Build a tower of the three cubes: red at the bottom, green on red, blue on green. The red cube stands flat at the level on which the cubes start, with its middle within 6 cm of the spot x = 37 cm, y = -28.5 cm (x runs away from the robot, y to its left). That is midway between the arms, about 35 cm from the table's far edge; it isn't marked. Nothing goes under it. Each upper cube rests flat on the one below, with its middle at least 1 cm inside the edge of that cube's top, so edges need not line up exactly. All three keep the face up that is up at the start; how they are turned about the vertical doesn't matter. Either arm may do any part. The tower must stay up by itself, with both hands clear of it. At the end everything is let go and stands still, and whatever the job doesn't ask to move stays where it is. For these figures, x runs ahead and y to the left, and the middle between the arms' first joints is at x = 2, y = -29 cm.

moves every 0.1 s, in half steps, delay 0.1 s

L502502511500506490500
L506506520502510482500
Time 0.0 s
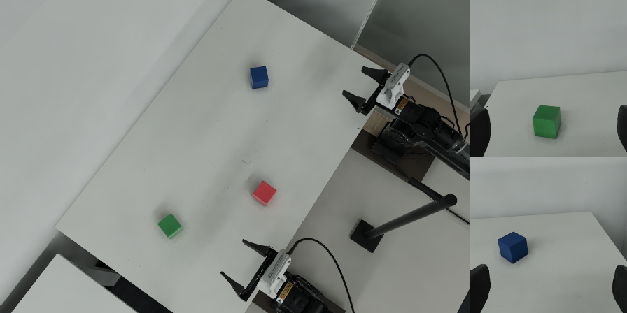C573 R580819399423516561563506578089 L496814278416505555555508583089

L511510536502518467500
L515508546503522459500
L519508552502522453500
L520510554500520451500
L521514556498518451500
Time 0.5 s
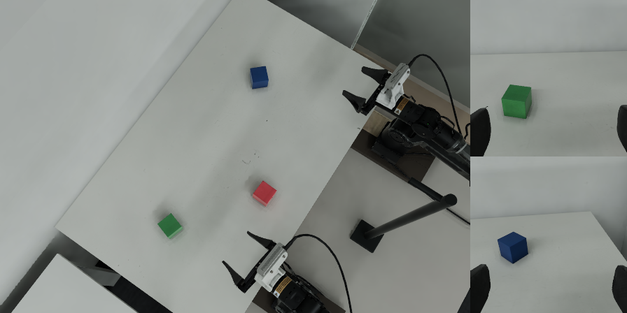C573 R580819399423516561563506578089 L498817285427523564565495576089

L524516556495518450500
L527518557490516451500
L530520557486514451500
L531524559482512452500
L534528559478508454500
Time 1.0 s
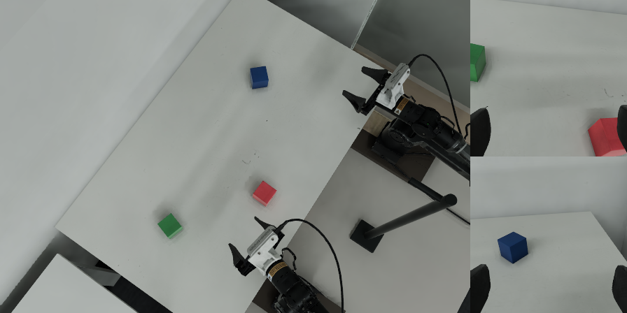C573 R580819399423516561563506578089 L504821295447549569568477569089

L535532558472506459500
L537536557468502461500
L539542556463500467500
L543546555458498471500
L529532536469498483500
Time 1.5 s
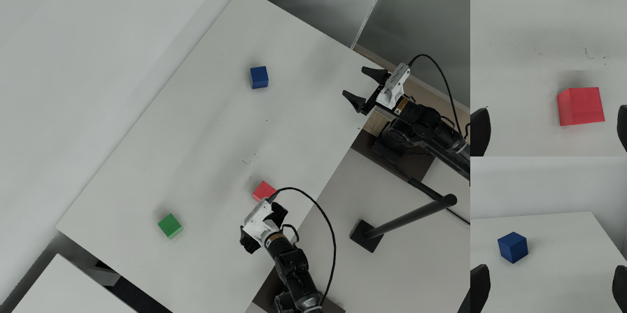C573 R580819399423516561563506578089 L511828308467575558564472572089

L530534533469496490500
L532538532466494497500
L532538532466494499500
L524532525469492504500
L519524514474494508500
